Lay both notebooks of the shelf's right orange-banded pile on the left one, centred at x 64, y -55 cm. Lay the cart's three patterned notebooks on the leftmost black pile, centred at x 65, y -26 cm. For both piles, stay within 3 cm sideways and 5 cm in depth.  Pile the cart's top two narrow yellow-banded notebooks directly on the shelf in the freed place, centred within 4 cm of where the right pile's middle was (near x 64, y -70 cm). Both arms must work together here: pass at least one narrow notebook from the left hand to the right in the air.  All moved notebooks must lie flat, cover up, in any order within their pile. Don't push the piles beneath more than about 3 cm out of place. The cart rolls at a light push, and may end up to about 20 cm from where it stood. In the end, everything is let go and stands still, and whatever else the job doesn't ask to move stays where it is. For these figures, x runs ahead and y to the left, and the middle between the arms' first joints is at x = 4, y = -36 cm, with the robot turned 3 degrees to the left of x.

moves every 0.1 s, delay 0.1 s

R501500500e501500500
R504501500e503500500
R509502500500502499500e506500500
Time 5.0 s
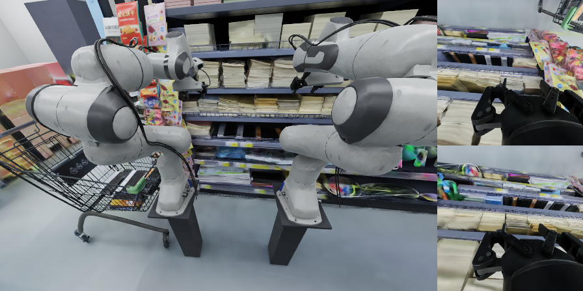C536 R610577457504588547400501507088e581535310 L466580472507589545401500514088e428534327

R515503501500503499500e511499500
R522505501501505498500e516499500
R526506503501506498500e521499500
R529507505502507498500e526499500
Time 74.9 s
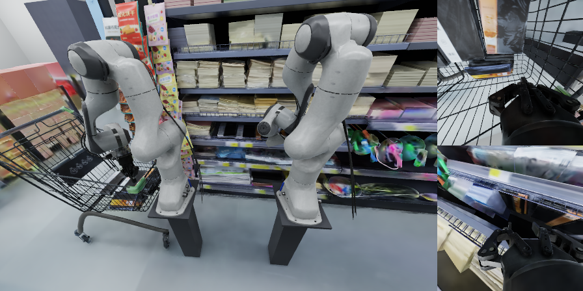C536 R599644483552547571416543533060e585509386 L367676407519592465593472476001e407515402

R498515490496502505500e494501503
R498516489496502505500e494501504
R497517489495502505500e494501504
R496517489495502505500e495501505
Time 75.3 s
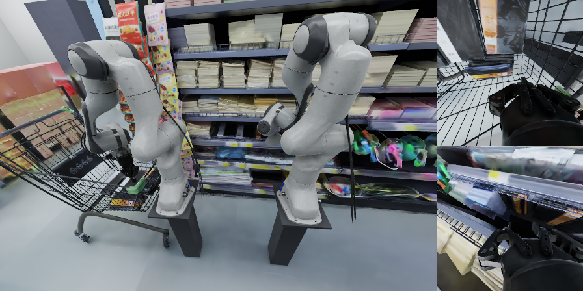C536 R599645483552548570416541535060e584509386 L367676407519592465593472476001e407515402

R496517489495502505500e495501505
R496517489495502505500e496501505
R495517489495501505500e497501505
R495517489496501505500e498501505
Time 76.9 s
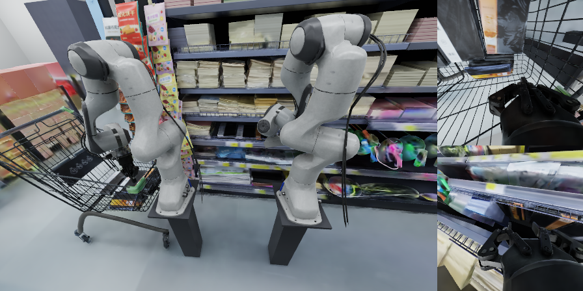C536 R598650480551555566414536536060e583510388 L367676407519592465593472476001e407515402

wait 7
R509504511502500500500
R518510522504500500500
R520512525504500500500
R522522531502500502505
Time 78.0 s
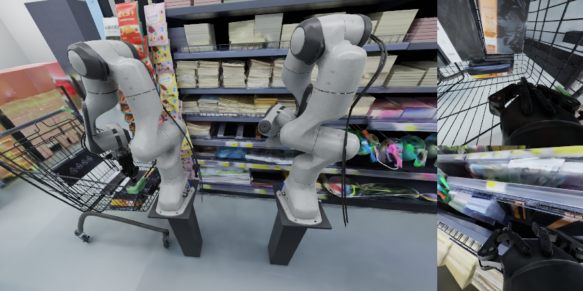C536 R603650484551552569414535537060e587511392 L367676407519592465593472476001e407515402

R523529535501500504505
R520528532501500504500
R519530530500501504500
R517530528500500504500
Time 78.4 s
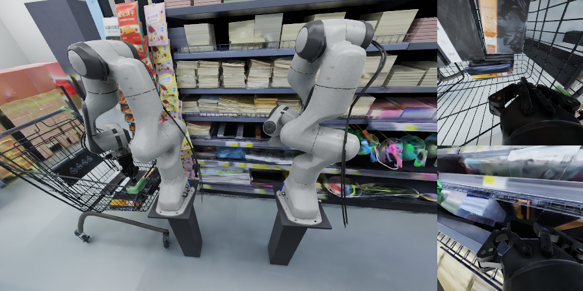C536 R608654490550553569413533538065e594513399 L367676407519592465593472476001e407515402

R515529527499500504500
R515528526499499504500
R514527523498499505500
R512526520497499505500
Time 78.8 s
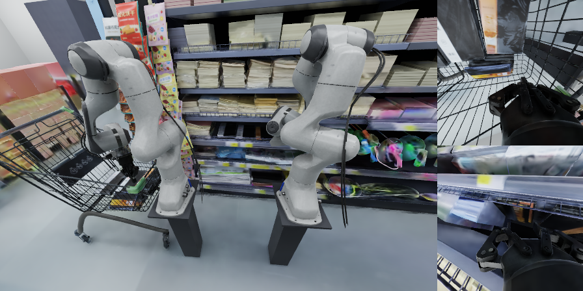C536 R613660497547555569412529537065e602518406 L367676407519592465593472476001e407515402

R509524516497499505500
R506522514496499504500
R505521512496499503500
R503518510496498503500
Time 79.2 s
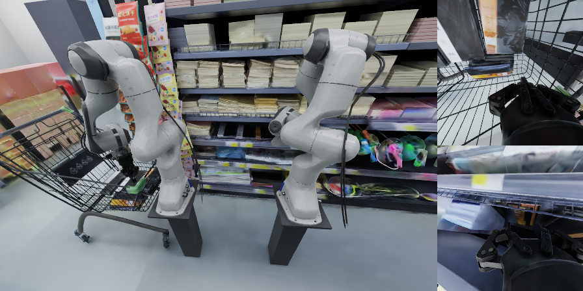C536 R616663499546557568411526538065e607520409 L367676407519592465593472476001e407515402

R504517509495497502500
R505517508494497501500
R505516507494497500500
R504517506495497500500
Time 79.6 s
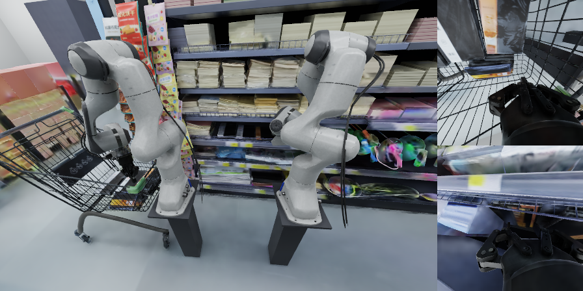C536 R616664501544559567411525537065e608521411 L367676407519592465593472476001e407515402

R503517504496497500500
R502517503496497499500
R502515503496497499500
R502513503497497499500
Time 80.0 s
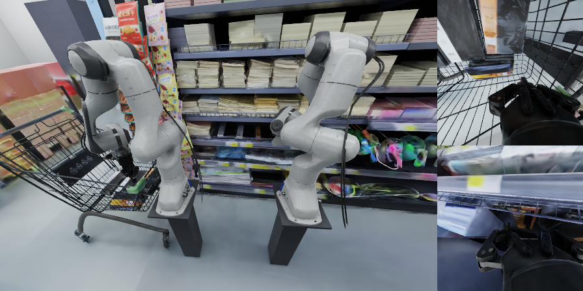C536 R617666501544560567410525536065e609522411 L367676407519592465593472476001e407515402

R502511504497497499500
R502511504497498499500
R502510503497498499500
R501510503497498499500
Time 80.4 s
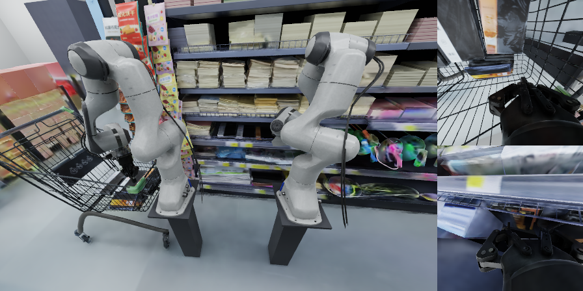C536 R617667501544561567410526535065e610523412 L367676407519592465593472476001e407515402

R500508502
R499504502
R500500500500500500500
hold
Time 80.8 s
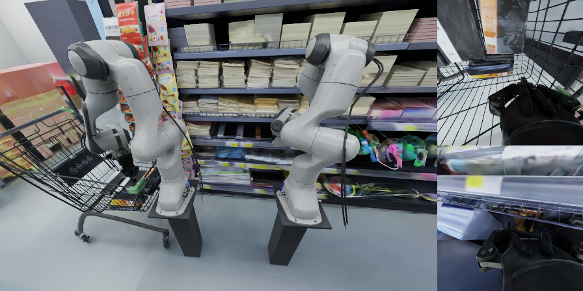C536 R617668502543561566410527534065e611524413 L367676407519592465593472476001e407515402

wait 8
R502500499
R504500498
R505500498
R507500497
R508500497
R508500497
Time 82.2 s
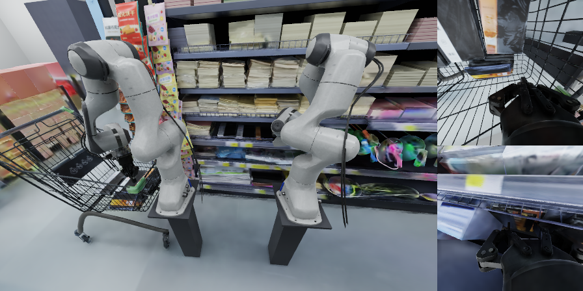C536 R618668502543561567410527533065e611524413 L367676407519592465593472476001e407515402

R507500497
R506499497
R506498497
R506496497501501500500
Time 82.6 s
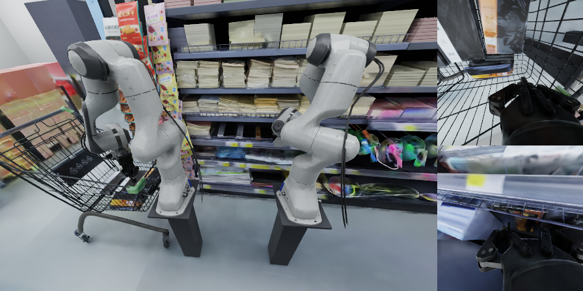C536 R618668502543561567410527533065e612524413 L367676407519592465593472476001e407515402

R506495497502501499500
R506493496503501499500
R506491497504500497500
R506489497504500495500
R506487497504500494500
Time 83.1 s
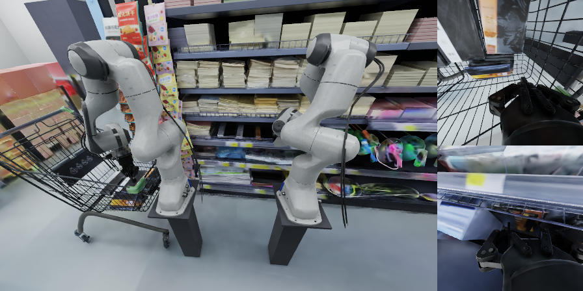C536 R618668502542561568409528531065e612524413 L367676407519592465593472476001e407515402

R506485497505500492500
R506483497505499491500
R506481497505499490500
R506480497505499490500
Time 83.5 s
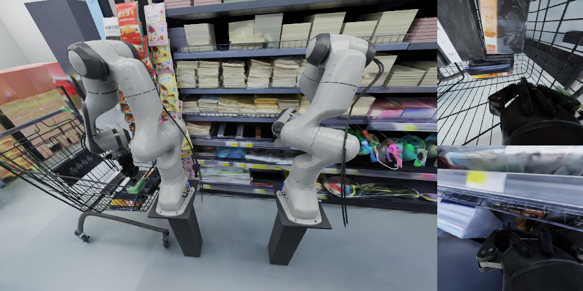C536 R618667502543558569410531531065e611524413 L367676407519592465593472476001e407515402

R506478497505498489500
R506477497505498489500
R506476497505498488500
R507478497505499490500
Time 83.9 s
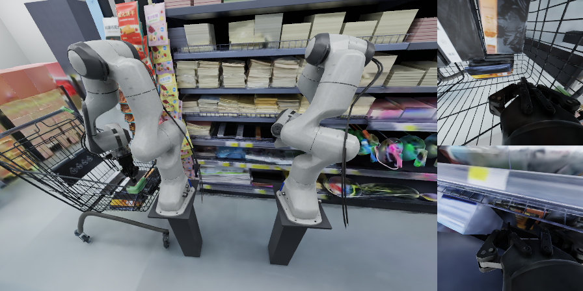C536 R618666502545555571411535529065e610524413 L367676407519592465593472476001e407515402

R507480497504500492500
R507482497504500493500
R507483497504500494500
R507483497503500494500
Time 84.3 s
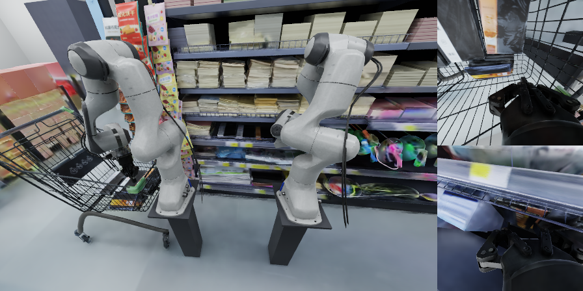C536 R618665502545553572411536529065e609523413 L367676407519592465593472476001e407515402

R507483497503500494500
R507485497503501495500
R507488497502501496500
R507493497
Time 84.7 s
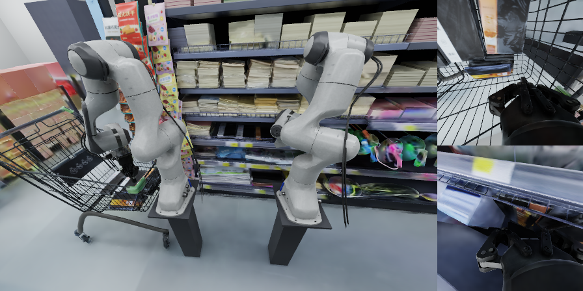C536 R618661502547549574413540529065e607522411 L367676407519592465593472476001e407515402

R506498497
R506502497
R506504497
R505505497
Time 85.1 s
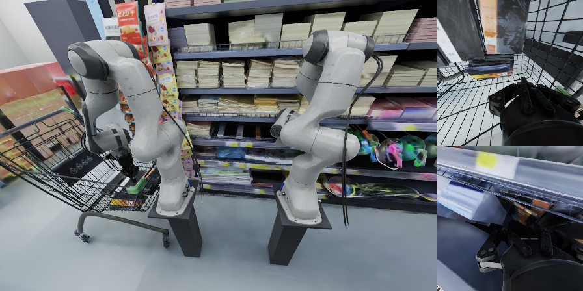C536 R619660502547548574413540529065e606521410 L367676407519592465593472476001e407515402

R505505498
R505505498
R505505498
R505505498
R505505498
R505505498
R505504498
R503502499499500496500
R501499500499498492500
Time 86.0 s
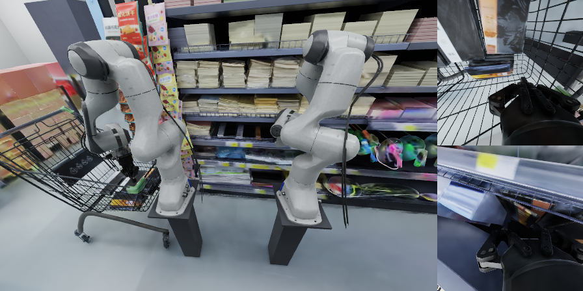C536 R619660502548547574414542529065e606521410 L367676407519592465593472476001e407515402

R499498500498496487500
R498497500498495486500
R496498500497495485490
R495499500497495485490
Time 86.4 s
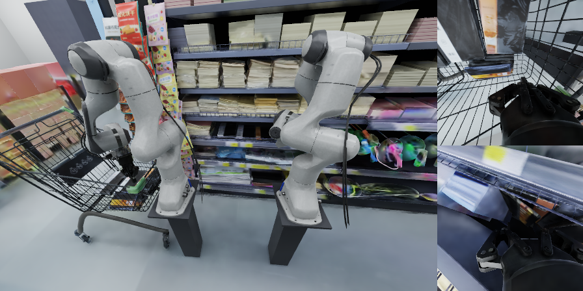C536 R618658502550541576418552525064e605521411 L367676407519592465593472476001e407515402

R495500500497496485487
R497501501497496485495
R496504501497496485491
R496505501496497485495
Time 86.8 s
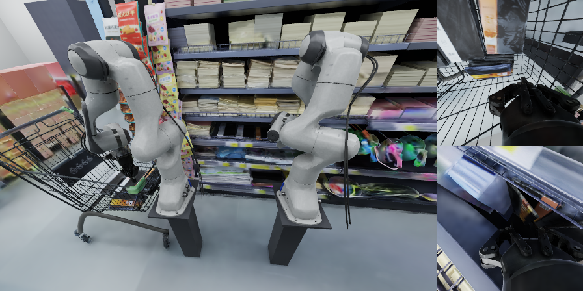C536 R620654501555533577429567521047e603521412 L367676407519592465593472476001e407515402

R487507503495494485491
R479508506493492485494
R476508507492492484492
R476508507491492484500
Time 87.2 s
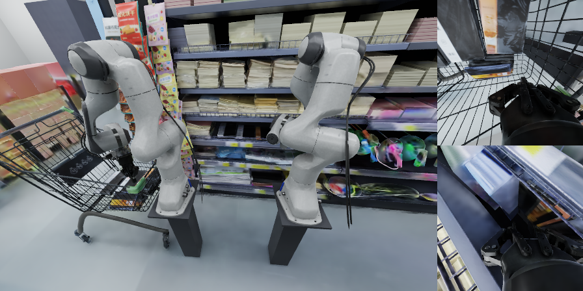C536 R621654500557528577440579516039e603522414 L367676407519592465593472476001e407515402

R476508507491492484493
R477509507491492483500
R478508508492492483492
R478508508492492483500
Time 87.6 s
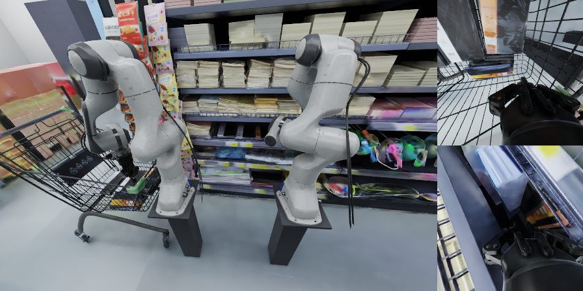C536 R620654499559524577456590506031e602524417 L367676407519592465593472476001e407515402

R478508509491492483493
R478509508489492484500
R479510508488492484500
R480510507488492484500
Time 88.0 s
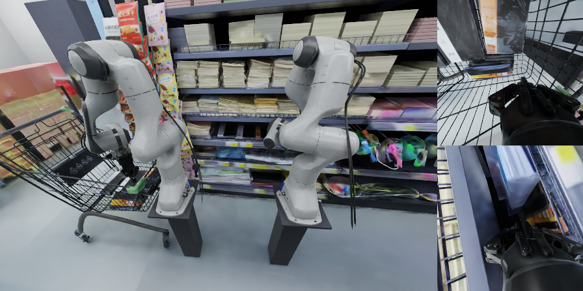C536 R619653500559520578474597494024e600525419 L367676407519592465593472476001e407515402

R480510507488492484500
R480510507489493485500
R480511507490493486500
R480511507491494487500
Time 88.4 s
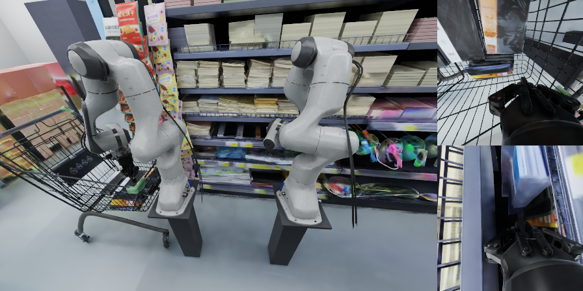C536 R619653500559518578493598483024e599525419 L367676407519592465593472476001e407515402

R481512507492494488500
R481512506492494488500
R481512506492494489500
R481512507492494489500
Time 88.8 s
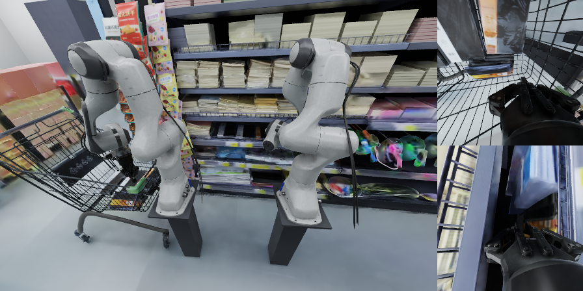C536 R619652499560515579508596475024e598526421 L367676407519592465593472476001e407515402

R480512507494495493500
R480512507496496497500
R480512507498496500500
R481512508499496502500
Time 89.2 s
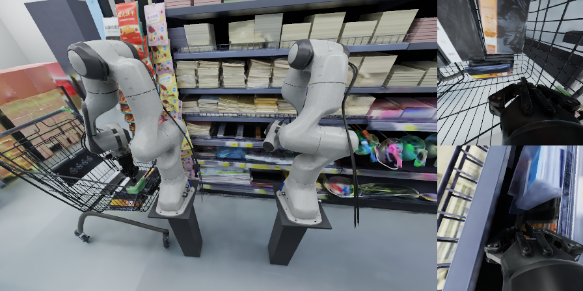C536 R619652499560514579516594471024e597527422 L367676407519592465593472476001e407515402

R481512508499496502500
R481512508499496502500
R483511508499497502500
R488509507500498502500
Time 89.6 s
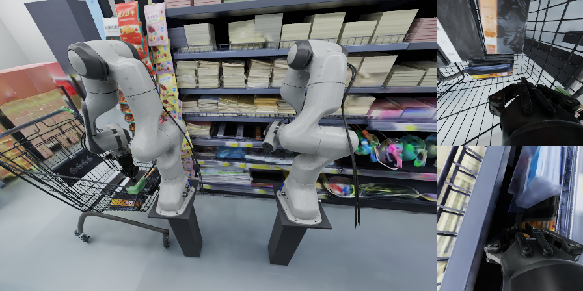C536 R615654500558515580516594471024e597527423 L367676407519592465593472476001e407515402

R494506505
R498504503
R498504503
R498504503
R498504503
R498504503
R499504503
R499505503
R499505503
R499505502
R498505502
R497505503503501509500
R495505503506502515500
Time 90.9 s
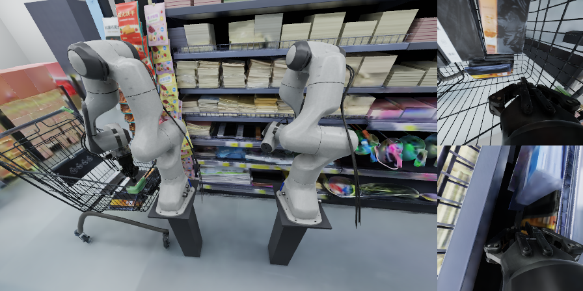C536 R614654501558514580516595472024e596528424 L367676407519592465593472476001e407515402

R494505503509503521500
R500500500500500500500
R500500500500500500500
R505499499
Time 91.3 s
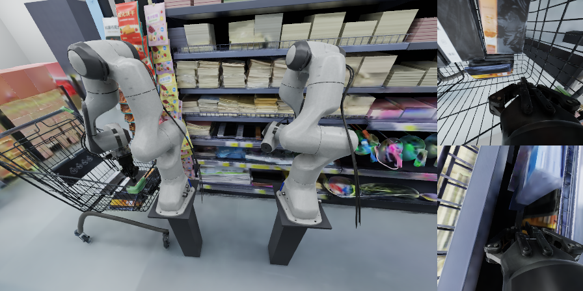C536 R614654501558514580515595473024e596528424 L367676407519592465593472476001e407515402

R505499499
R505499499
R505499499
R505499499
R505499499
R505499499
R505499499
R504498498
R503496497
R500495492
R497494488
R496496487504501509500
R495497486507502516500
R495498486509502522500
R495499487509503524500
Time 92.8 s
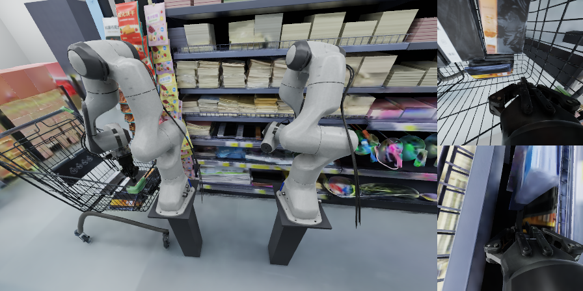C536 R614654500557515581505598479024e596528423 L367676407519592465593472476001e407515402

R497500489508503526500
R498500490508503526500
R498499492507504527500
R498498492507504527500
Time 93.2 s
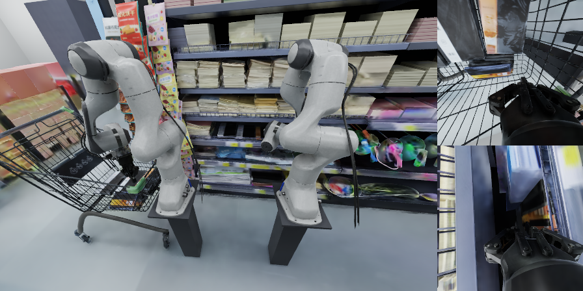C536 R613656499556521580480597489024e597526421 L367676407519592465593472476001e407515402

R499497494507504527500
R500495495508504526500
R501495497508505526508
R502494497507505526508
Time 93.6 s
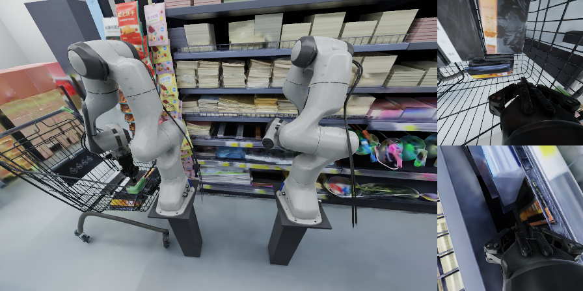C536 R613657499554528579455589499025e599524418 L367676407519592465593472476001e407515402

R502495498506506526510
R502496499506506526500
R503496499505507525509
R504496499505508525506
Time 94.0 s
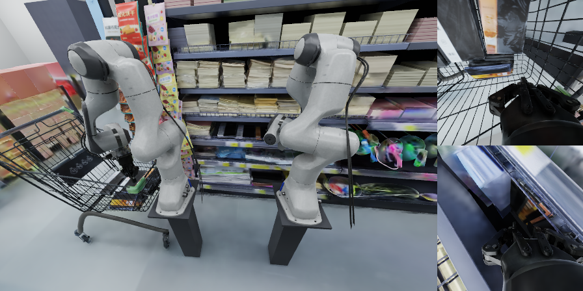C536 R614659500552536577434575509037e601522415 L367676407519592465593472476001e407515402

R505497498504509524510
R506498498504510524505
R507500498504510524510
R508502497504511524506
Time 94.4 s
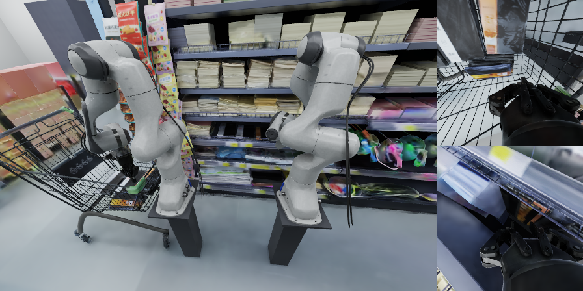C536 R616661501550546573419554521051e603521413 L367676407519592465593472476001e407515402

R507504497503510523510
R505505497503509523505
R503506497501507520505
R501507497499506517500
